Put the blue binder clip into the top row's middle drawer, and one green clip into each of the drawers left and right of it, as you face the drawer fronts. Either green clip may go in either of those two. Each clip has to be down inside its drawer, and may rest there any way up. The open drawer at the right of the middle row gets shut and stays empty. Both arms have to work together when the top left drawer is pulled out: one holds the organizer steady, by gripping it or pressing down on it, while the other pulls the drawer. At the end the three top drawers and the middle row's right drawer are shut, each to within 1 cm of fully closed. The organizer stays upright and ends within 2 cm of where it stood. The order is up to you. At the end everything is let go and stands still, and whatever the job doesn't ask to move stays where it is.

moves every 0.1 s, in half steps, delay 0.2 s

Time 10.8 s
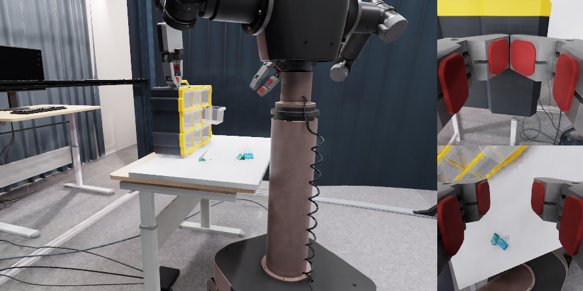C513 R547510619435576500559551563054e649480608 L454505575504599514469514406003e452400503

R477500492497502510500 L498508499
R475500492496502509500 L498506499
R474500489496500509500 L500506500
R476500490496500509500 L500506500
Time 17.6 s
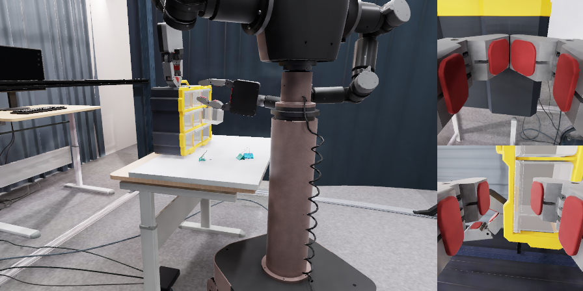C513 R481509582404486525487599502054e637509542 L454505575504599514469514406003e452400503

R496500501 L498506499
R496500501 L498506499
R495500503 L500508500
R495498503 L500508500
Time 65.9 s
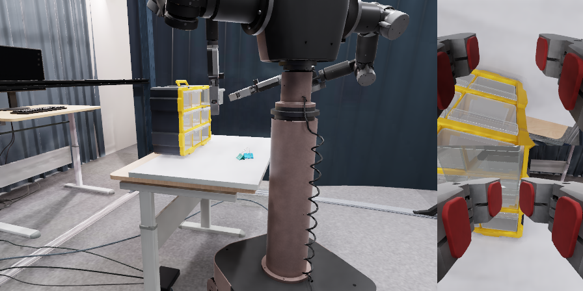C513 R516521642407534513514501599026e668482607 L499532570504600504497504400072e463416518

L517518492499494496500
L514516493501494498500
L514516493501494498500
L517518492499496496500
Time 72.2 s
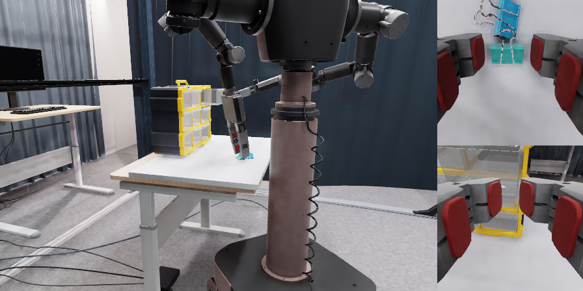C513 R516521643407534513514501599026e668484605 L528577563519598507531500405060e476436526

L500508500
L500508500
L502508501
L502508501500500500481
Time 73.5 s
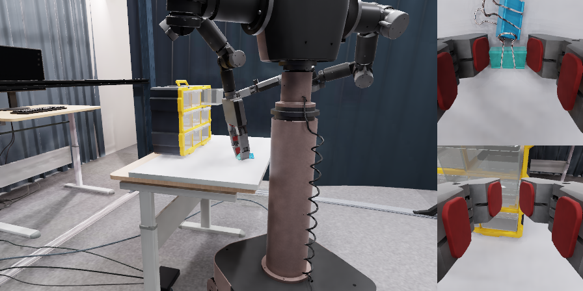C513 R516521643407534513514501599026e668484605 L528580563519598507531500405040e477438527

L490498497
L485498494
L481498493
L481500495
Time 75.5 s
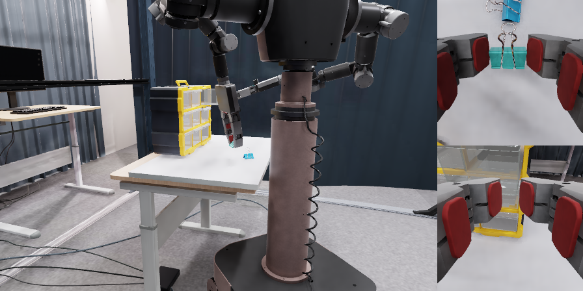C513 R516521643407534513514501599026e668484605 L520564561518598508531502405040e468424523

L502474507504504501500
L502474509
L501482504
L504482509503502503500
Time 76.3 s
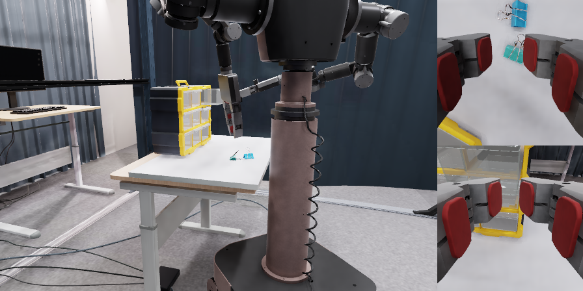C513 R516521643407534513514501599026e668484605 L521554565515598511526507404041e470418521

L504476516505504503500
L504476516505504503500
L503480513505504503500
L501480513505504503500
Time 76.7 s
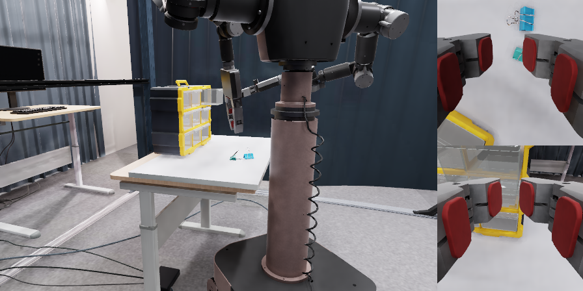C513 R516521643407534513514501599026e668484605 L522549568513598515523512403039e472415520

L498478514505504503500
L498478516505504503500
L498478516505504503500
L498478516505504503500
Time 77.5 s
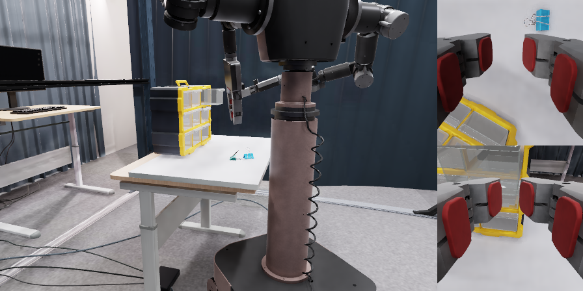C513 R516521643407534513514501599026e668484605 L521540575509597522516520403039e474411518

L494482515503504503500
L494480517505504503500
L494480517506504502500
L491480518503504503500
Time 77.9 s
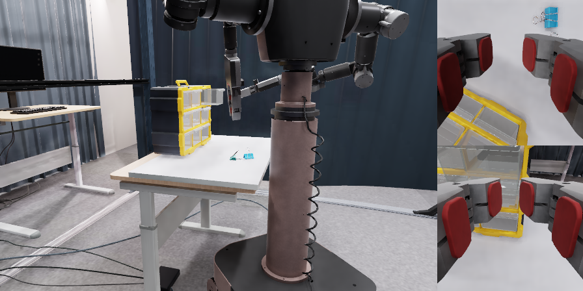C513 R516521643407534513514501599026e668484605 L520536578507597525513524404040e474409518

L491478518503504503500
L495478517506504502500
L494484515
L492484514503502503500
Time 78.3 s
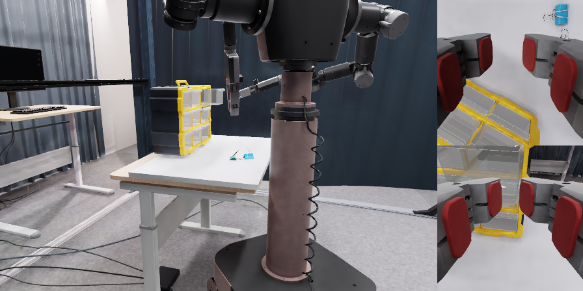C513 R516521643407534513514501599026e668484605 L518532582506596528510527404040e473408517

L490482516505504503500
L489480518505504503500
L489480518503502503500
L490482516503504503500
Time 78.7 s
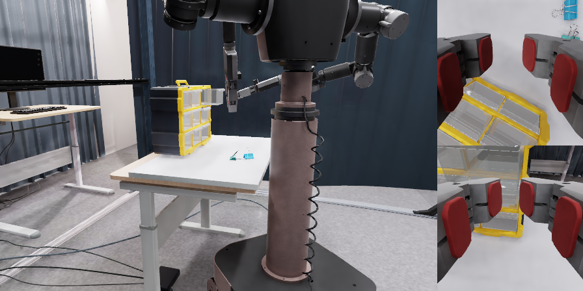C513 R516521643407534513514501599026e668484605 L516528585504595530506530405040e473407516

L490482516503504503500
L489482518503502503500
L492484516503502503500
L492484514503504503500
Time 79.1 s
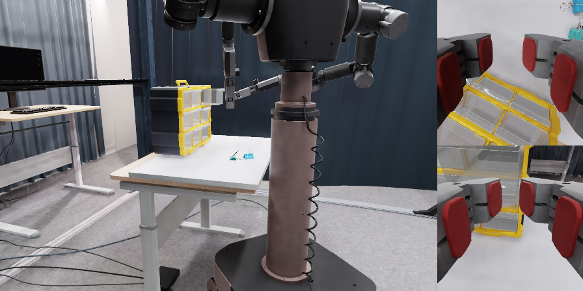C513 R516521643407534513514501599026e668484605 L514524589503594533503533406040e472406515

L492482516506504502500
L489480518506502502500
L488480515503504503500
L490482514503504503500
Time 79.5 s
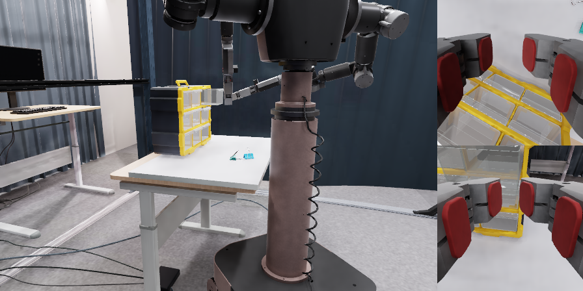C513 R516521643407534513514501599026e668484605 L512520592502593536500536407040e472405515

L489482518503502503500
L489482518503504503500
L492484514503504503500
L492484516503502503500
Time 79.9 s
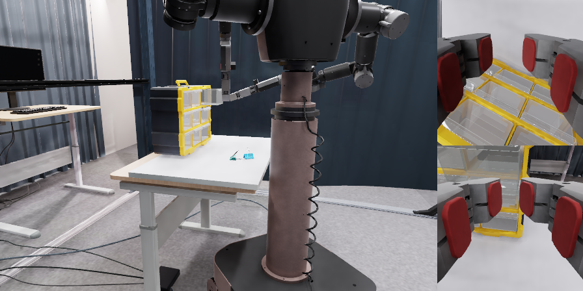C513 R516521643407534513514501599026e668484605 L509516596501592538497538408040e471404514

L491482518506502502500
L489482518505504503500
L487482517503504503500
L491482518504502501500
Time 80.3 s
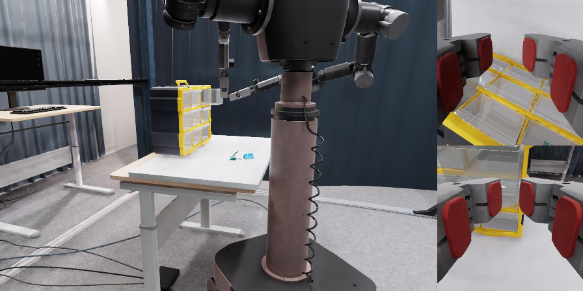C513 R516521643407534513514501599026e668484605 L507513600500591541494541409040e471404514

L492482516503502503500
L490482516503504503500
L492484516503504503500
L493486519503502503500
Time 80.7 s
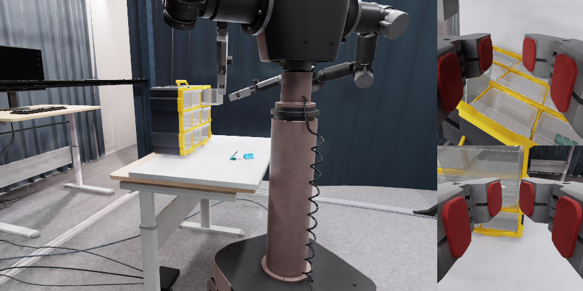C513 R516521643407534513514501599026e668484605 L505509604499590543490543410040e470404513

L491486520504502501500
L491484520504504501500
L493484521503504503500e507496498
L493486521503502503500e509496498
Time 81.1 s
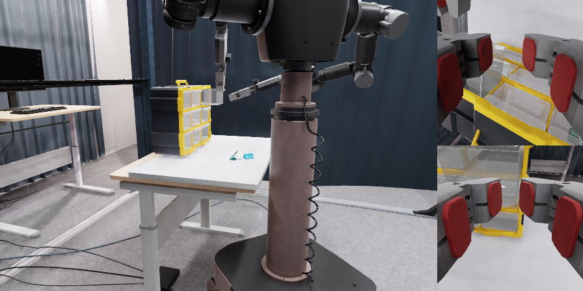C513 R516521643407534513514501599026e668484605 L503505608499589546487546412040e471404513

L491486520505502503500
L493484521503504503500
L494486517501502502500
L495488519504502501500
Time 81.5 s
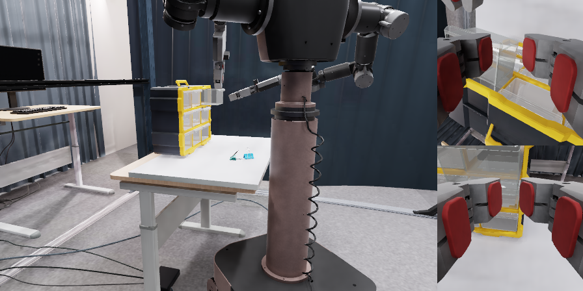C513 R516521643407534513514501599026e668484605 L501502613497587549484548414040e471404514

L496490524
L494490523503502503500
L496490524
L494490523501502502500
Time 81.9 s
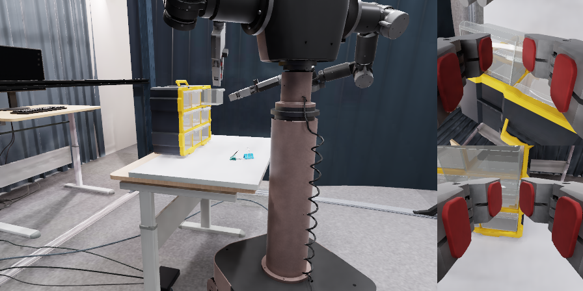C513 R516521643407534513514501599026e668484605 L500499618497586551483550415040e472405515

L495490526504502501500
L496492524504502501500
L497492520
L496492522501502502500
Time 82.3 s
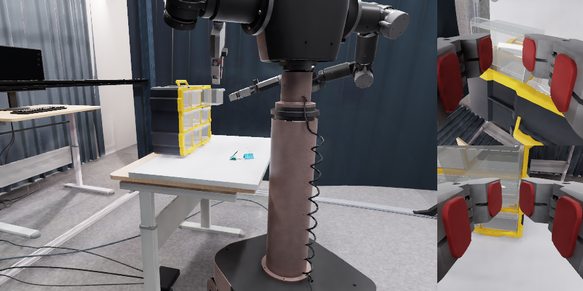C513 R516521643407534513514501599026e668484605 L499497623497585553480551417040e474408517

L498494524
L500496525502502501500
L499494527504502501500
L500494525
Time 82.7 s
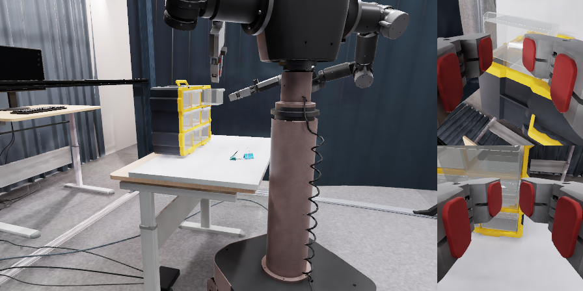C513 R516521643407534513514501599026e668484605 L498495628496584554478552418040e478411519

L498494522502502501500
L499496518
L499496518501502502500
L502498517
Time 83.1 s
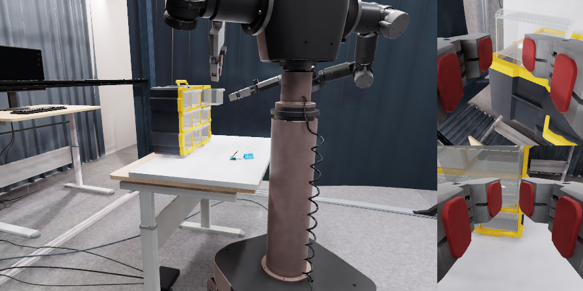C513 R516521643407534513514501599026e668484605 L497494633496583556477554419040e481415521

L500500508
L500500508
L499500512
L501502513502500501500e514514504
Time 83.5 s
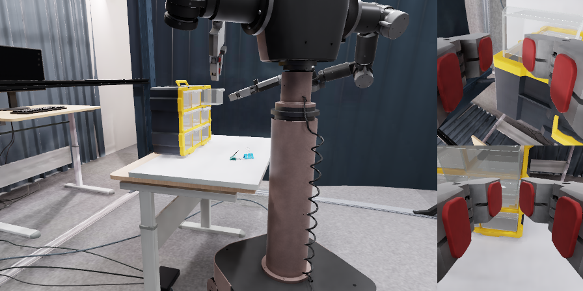C513 R516521643407534513514501599026e668484605 L497493636496583556475554419040e486419522

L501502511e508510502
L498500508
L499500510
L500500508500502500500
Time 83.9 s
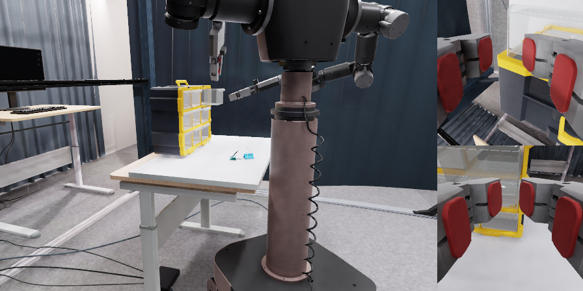C513 R516521643407534513514501599026e668484605 L497493638496582557475555420040e490422523

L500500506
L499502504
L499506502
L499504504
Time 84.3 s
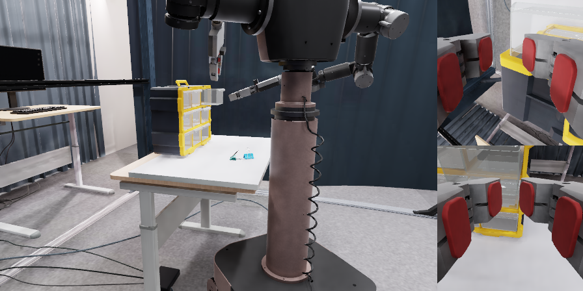C513 R516521643407534513514501599026e668484605 L496494639496582558474555421040e491424524

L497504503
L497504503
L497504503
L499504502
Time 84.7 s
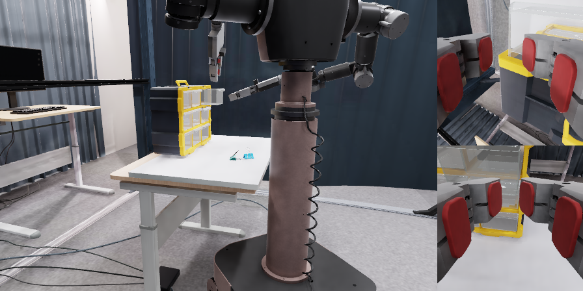C513 R516521643407534513514501599026e668484605 L496495640496582558474555421040e492425524

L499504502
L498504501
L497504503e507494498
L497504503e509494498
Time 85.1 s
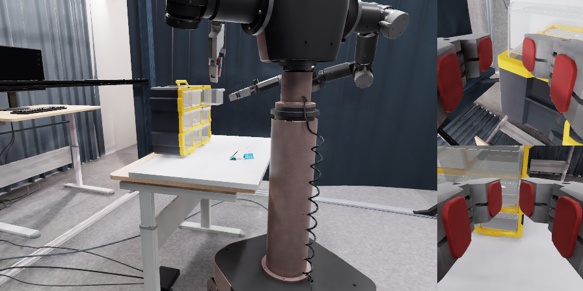C513 R516521643407534513514501599026e668484605 L496496640496582558474555421040e492425524

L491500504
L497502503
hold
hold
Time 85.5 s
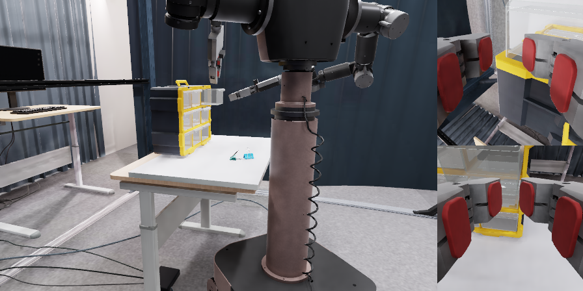C513 R516521643407534513514501599026e668484605 L496497640496582558474555420040e493425524

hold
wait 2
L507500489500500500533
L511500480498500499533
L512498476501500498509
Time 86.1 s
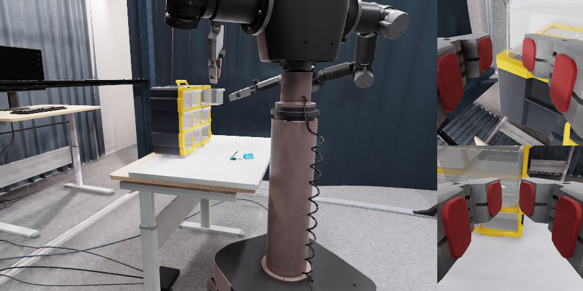C513 R516521643407534513514501599026e668484605 L496497640496582557475555420063e491422523

L514500477e447416474
L508496475502500501500e461432475
L508496471
L514496477498500499500
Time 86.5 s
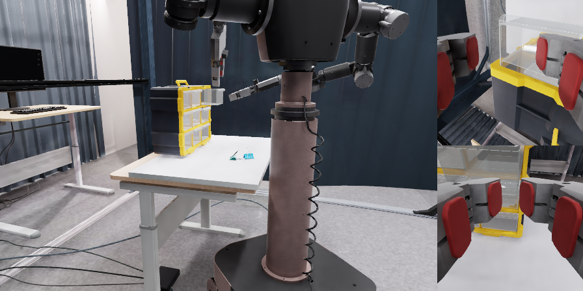C513 R516521643407534513514501599026e668484605 L499497634497583556475554420072e487413520

L509498480
L511498482
L514500479498500499500
L512500476
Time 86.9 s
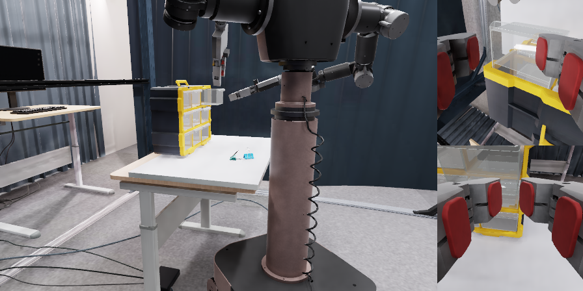C513 R516521643407534513514501599026e668484605 L502497630497583556475553419072e485408517

L514498477499500498500
L514498477
L514498477498498499500
L512500476
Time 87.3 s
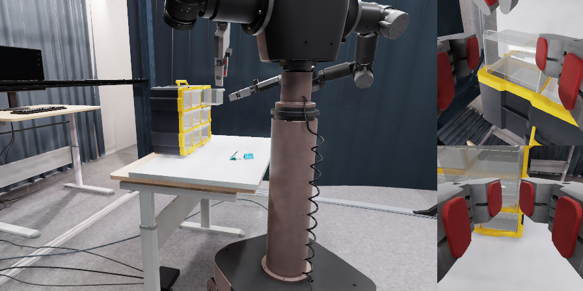C513 R516521643407534513514501599026e668484605 L505497625498584554476552418072e485404515

L511498482498500499500
L511502480e491496496
L514504479499500498500
L515506475497500497500
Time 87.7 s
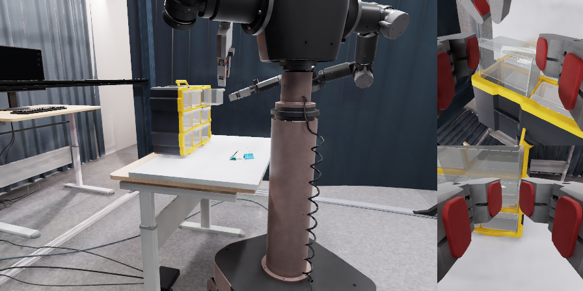C513 R516521643407534513514501599026e668484605 L508497620497585553477551417072e485401513

L512506476
L512506478496500499500
L510504476
L512506476498500499500
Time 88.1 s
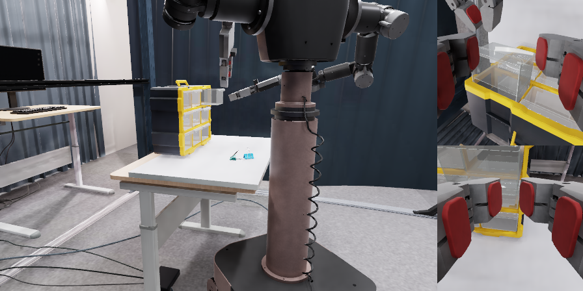C513 R516521643407534513514501599026e668484605 L510499615499586551478549416072e484399511

L512506476496500499500
L510508478
L509512480497500497500
L507514479495500497500
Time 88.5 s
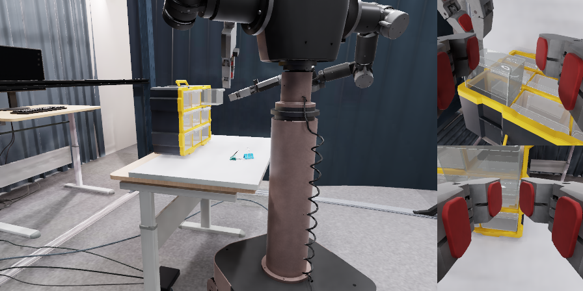C513 R516521643407534513514501599026e668484605 L513500610499587549478548415072e484398510

L508514477
L508514477496498499500
L507514479494498498500
L509514480
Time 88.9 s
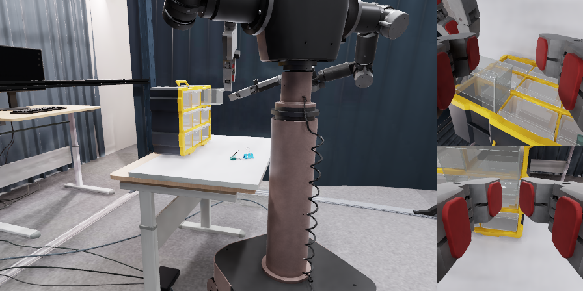C513 R516521643407534513514501599026e668484605 L515503605501589546479545413072e484396509

L506510483
L502512484496500499500e491504504
L502518484494500498500e487508509
L505522483495500497500
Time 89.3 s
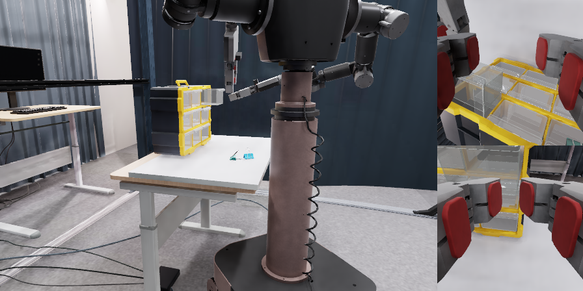C513 R516521643407534513514501599026e668484605 L516505601501590544480544412072e484396508

L505520483495498497500
L505520483494498498500
L505520483494500498500
L503520480495500497500
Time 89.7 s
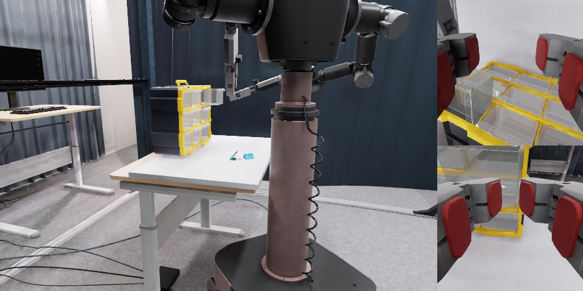C513 R516521643407534513514501599026e668484605 L517510598503591541482540410072e482397509

L502518484
L502518486496498499500
L502522484494498498500
L502522484495500497500
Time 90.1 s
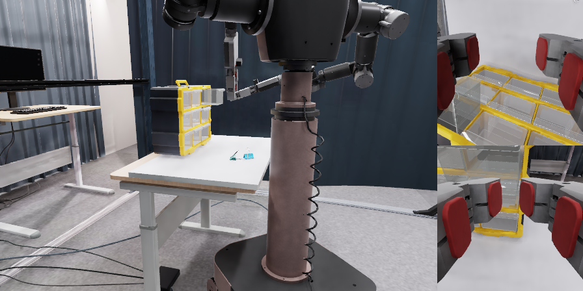C513 R516521643407534513514501599026e668484605 L517514594504593537483537409072e481398510

L500522484495500497500
L502522484
L502522484496498499500
L500522484494498498500
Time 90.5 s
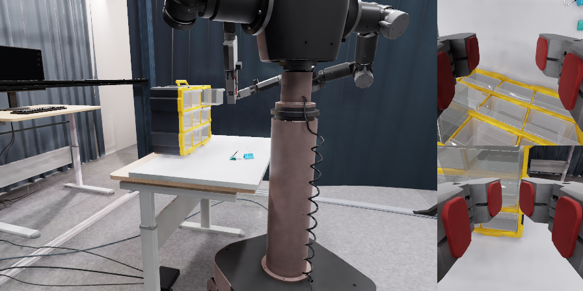C513 R516521643407534513514501599026e668484605 L518519590506594534484534407072e480399511

L502520486495500497500
L502520486495500497500
L502520486494498498500
L502522484494498498500
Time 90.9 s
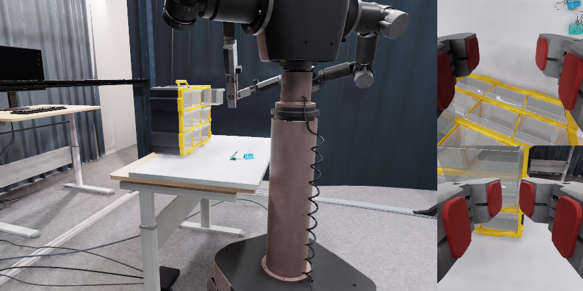C513 R516521643407534513514501599026e668484605 L518523587507595530485531406072e480401512

L503524482495500497500
L501524482
L500522484494500498500
L500522484494498498500
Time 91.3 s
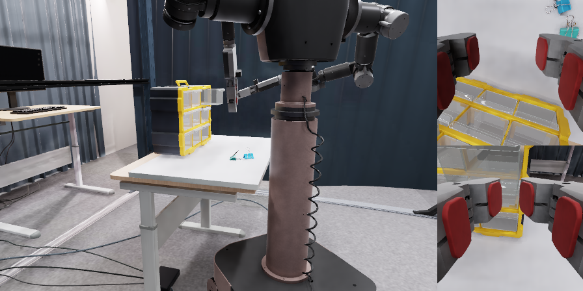C513 R516521643407534513514501599026e668484605 L519529583509596527486528405072e479402514

L504520486497498497500
L500518485494500498500
L500520485494500498500
L500522484495498497500
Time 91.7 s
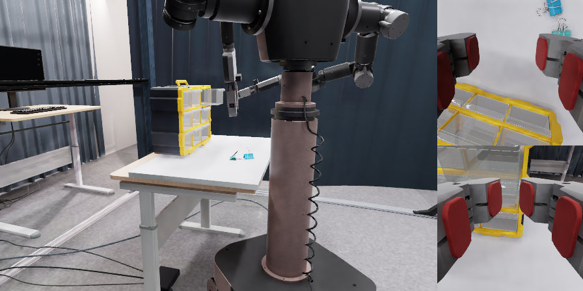C513 R516521643407534513514501599026e668484605 L519533580510597523487524404072e478404515

L498522483495498497500
L500522484495500497500
L500522484494500498500
L501522482492498498500
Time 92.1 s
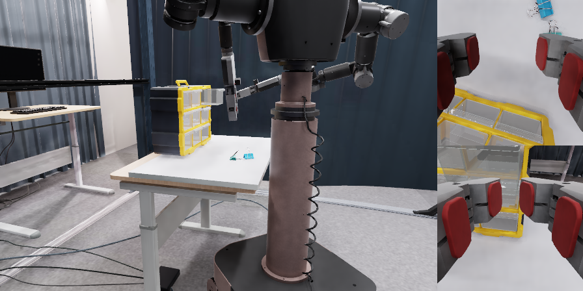C513 R516521643407534513514501599026e668484605 L519537577512597519488521403072e477406516

L500518484495498497500
L498518485495498497500
L496520483492500498500
L498522483493500496500
